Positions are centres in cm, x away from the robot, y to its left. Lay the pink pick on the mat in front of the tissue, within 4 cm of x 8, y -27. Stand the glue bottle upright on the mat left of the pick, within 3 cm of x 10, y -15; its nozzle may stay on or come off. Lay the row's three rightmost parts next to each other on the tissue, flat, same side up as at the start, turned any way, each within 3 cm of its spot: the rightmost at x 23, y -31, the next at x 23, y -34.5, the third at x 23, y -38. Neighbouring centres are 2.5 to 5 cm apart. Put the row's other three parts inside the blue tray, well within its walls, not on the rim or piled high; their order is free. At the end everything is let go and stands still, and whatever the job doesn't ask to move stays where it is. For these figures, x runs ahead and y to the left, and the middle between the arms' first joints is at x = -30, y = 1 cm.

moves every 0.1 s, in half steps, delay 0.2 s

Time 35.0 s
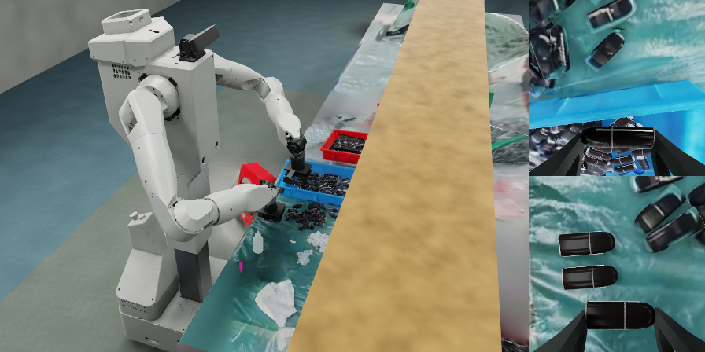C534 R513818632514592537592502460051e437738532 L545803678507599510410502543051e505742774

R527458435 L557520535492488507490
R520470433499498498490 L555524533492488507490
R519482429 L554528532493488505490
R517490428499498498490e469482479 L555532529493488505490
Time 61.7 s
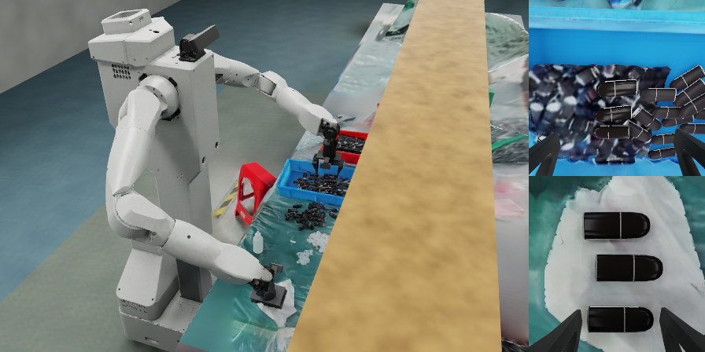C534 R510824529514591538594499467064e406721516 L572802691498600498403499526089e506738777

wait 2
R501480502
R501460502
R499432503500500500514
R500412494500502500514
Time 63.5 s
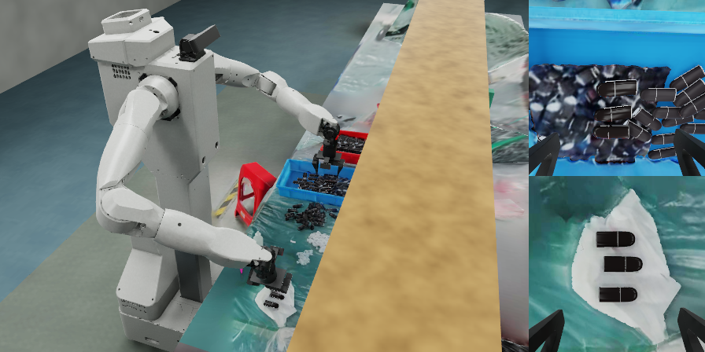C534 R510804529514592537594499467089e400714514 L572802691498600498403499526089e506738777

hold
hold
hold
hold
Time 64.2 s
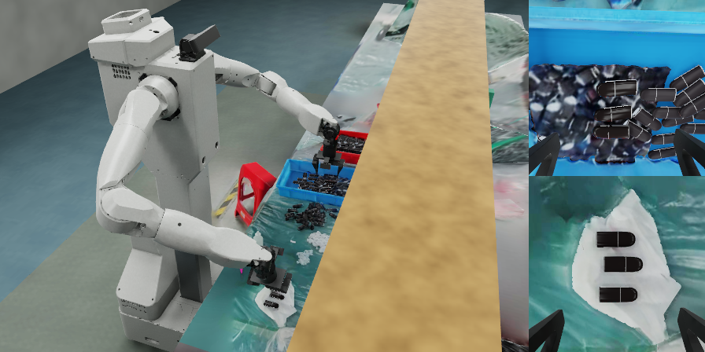C534 R510804529514592537594499467089e400714514 L572802691498600498403499526089e506738777

done
